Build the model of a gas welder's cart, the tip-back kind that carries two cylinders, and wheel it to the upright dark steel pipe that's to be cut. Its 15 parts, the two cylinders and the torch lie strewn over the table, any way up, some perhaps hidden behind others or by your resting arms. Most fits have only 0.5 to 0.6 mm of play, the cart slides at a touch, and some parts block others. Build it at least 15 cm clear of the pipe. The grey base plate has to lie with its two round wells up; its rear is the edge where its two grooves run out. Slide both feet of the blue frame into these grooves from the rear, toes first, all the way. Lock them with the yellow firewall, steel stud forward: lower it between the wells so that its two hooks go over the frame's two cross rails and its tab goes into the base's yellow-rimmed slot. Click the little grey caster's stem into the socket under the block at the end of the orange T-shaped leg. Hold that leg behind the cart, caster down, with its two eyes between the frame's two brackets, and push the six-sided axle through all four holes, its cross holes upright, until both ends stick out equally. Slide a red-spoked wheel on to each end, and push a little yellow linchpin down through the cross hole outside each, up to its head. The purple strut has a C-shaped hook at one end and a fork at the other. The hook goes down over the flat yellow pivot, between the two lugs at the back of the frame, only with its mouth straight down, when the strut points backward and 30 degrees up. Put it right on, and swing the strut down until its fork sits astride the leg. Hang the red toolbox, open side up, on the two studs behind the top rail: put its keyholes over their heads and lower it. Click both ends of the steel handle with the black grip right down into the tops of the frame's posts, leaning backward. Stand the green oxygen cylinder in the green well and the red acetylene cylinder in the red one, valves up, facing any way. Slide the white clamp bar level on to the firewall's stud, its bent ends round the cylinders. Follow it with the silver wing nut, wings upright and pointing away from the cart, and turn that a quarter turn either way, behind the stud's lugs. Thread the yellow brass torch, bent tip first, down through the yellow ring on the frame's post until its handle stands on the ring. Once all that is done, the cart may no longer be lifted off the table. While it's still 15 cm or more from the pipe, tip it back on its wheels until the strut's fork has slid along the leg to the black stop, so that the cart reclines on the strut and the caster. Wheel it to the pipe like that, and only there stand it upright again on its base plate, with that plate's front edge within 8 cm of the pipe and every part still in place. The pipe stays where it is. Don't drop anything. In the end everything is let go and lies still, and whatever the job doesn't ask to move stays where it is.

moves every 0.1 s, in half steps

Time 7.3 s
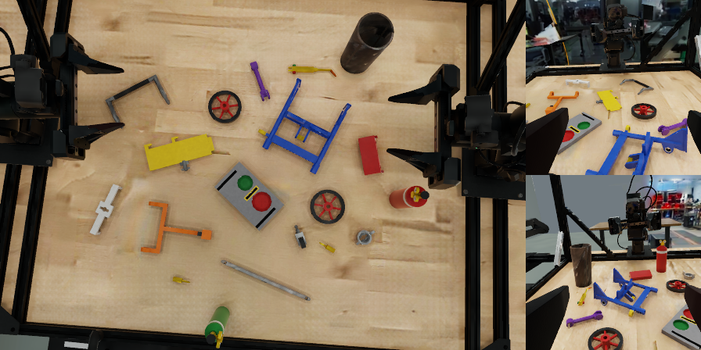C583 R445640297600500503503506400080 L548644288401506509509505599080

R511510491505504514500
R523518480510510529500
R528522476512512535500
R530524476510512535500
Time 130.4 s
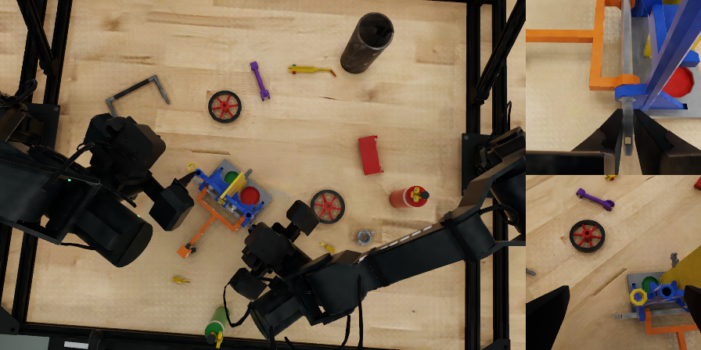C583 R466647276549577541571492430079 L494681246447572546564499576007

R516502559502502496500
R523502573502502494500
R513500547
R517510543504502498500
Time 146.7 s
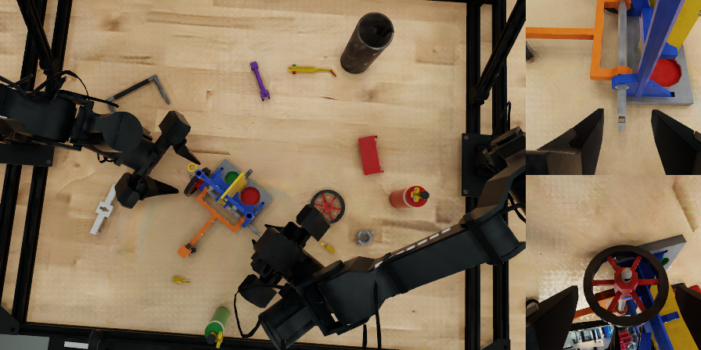C583 R463680271566570471562473574067 L498677244447572545564499577031

R449474491522518495462 L549484515479504479540
R459488481528524494482 L550496529472506476529
R470492474528528492493 L548504533470506474517
R476496472528528494500 L548504529470506474506
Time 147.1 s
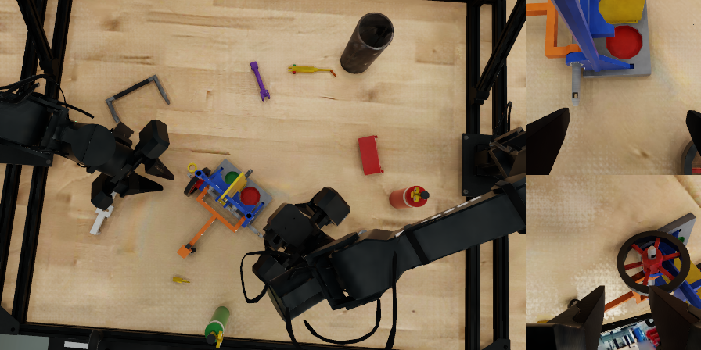C583 R454676268563572472572459556029 L508675249462586533568502574079

R482498469526528496500 L546504527470506474500
R484498467526528496500 L544504527470506474500
R490498465526530494500 L538504526470506474500
R489500463526530496500 L538506524472506474500
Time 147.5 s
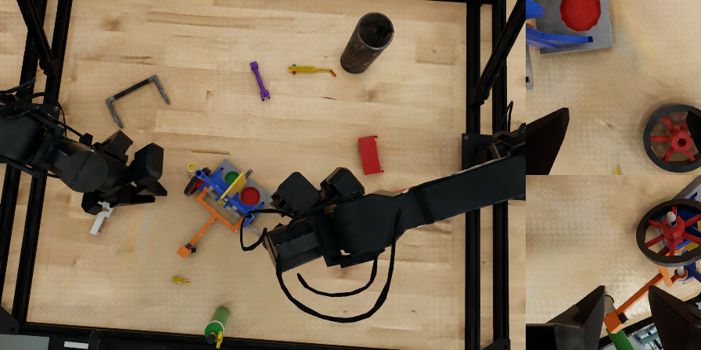C583 R451675261559575472580448529029 L517676255482598513573504569079

R493498460526530496500 L534504522472506474500
R495500458526530496500 L532504522472506474500
R497502458526530496500 L527502516470504474500
R497502456524530498500 L523504514472504474500
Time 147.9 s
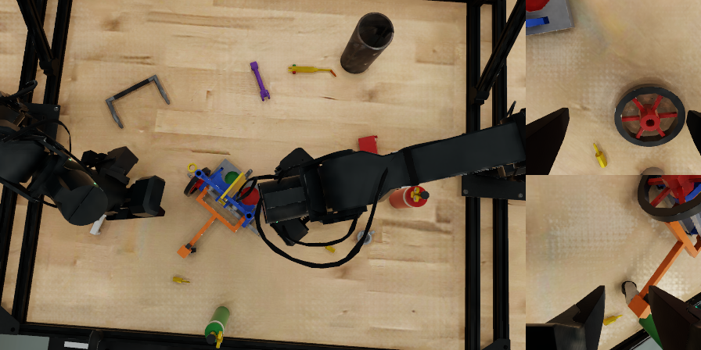C583 R451675253556579473582443505029 L522676259498600496576504565079

R498500472541554485500 L519502515472504472500
R501500490556578474500 L519502513472506472500
R500502500566590467500 L517500511470506472500
R500500500564588468500 L515500509470506472500
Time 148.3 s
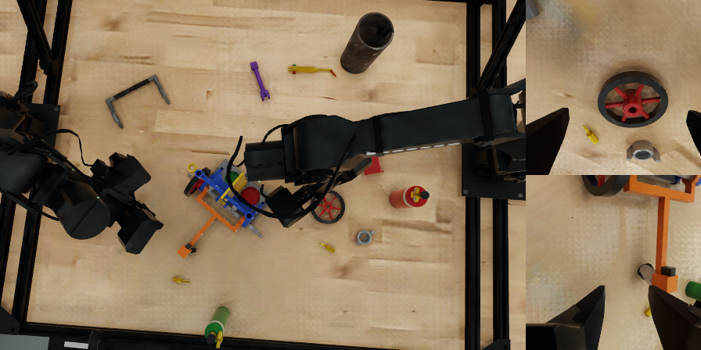C583 R451675250554580473562441448029 L526677261516596476580502560079

R499502482547564479500 L515500507472508474500
R500502464532542492500 L512504505472508474500
R501504454524528498500 L510516495483504483500
R499506454524528498500 L511528485494502494500
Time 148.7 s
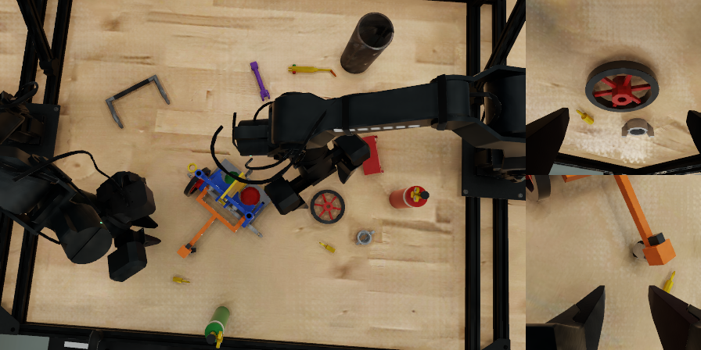C583 R451675244551582475532454417029 L529678262530586458582499557079

R499506456524528496500 L507520487
R499506456524528496500 L504508498
R499506458524528496500
R501506458524528496500
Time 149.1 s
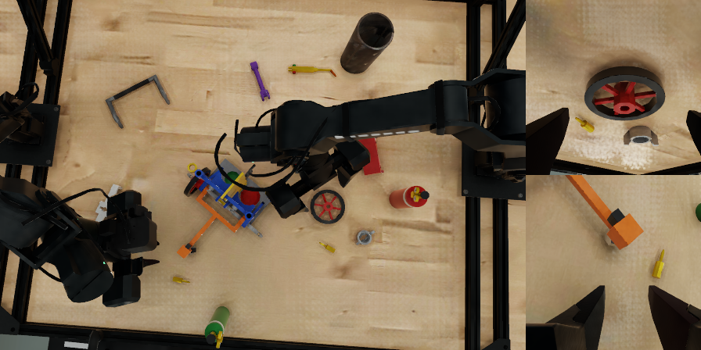C583 R451677234548585479511470405029 L529681261529586459583499556079

R499504460524528494500
R499502462526528494500
R498502466526526494500
R498500468526526492500
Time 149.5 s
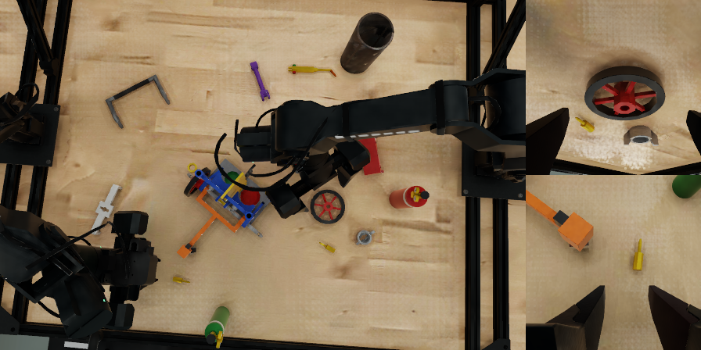C583 R451678226547587484491487401029 L529681261529586459583499556079

R499500482514516495500
R501498484516516495500
R501500484520516495500
R499498486516514495500
